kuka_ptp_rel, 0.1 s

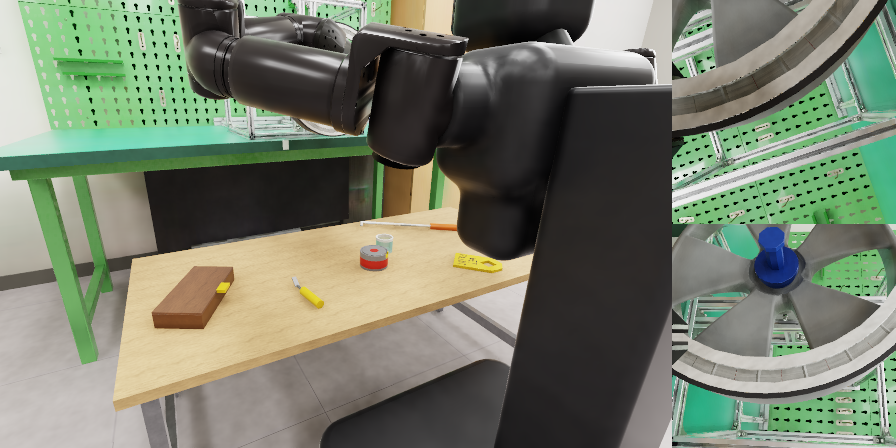R joints -73 -59 69 -121 -85 10 -41, 591 -120 120, 94 33 1, 33 -94 2, 5. L joints -106 44 -87 -103 -87 -27 -57, 653 140 225, 100 -1 1, 0 94 35, 32. Camera -348 493 120, 85 -42 -33, -44 -90 0

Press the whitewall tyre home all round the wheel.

R: PTP_REL {A1 0.57, A2 1.52, A3 -1.18, A4 2.00, A5 0.51, A6 0.78, A7 0.60}
R: GRIP(3.4)
L: GRIP(15.7)
